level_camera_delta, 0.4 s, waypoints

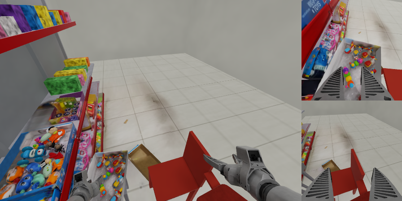R 307 527 298, 2 64 76, 100 -3 -1, 119. L -320 775 304, -14 77 63, 94 -10 34, 54. Base. Camera 966, 0 58 81, 100 1 0

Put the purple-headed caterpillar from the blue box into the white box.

R500500500500500500499 L501501498500500500501 B500500500
